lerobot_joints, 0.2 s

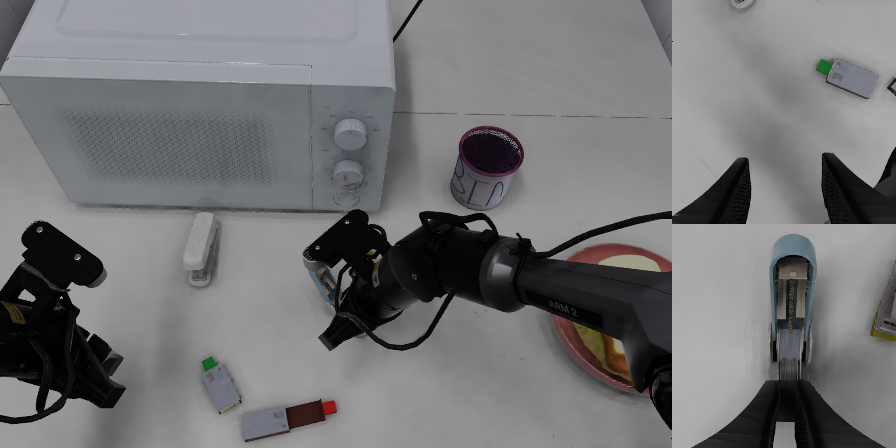R joints 39 111 -67 1 30 -8, 324 -33 54, 23 25 -94, 72 -70 -1, 10. L joints -12 67 -38 -10 48 30, 222 235 156, 29 -19 -94, -55 -83 0, 39. Camera 5 6 708, 56 -1 -83, 1 -100 2
{"right_j1.pos": 39.0, "right_j2.pos": 111.1, "right_j3.pos": -67.3, "right_j4.pos": 0.9, "right_j5.pos": 29.9, "right_j6.pos": -7.5, "right_grip.pos": 10, "left_j1.pos": -12.4, "left_j2.pos": 66.7, "left_j3.pos": -37.7, "left_j4.pos": -10.4, "left_j5.pos": 48.2, "left_j6.pos": 29.6, "left_grip.pos": 39}

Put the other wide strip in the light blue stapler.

{"right_j1.pos": 38.7, "right_j2.pos": 112.6, "right_j3.pos": -67.3, "right_j4.pos": 1.4, "right_j5.pos": 28.2, "right_j6.pos": -8.2, "right_grip.pos": 5, "left_j1.pos": -12.4, "left_j2.pos": 66.7, "left_j3.pos": -37.7, "left_j4.pos": -10.4, "left_j5.pos": 48.2, "left_j6.pos": 29.6, "left_grip.pos": 40}
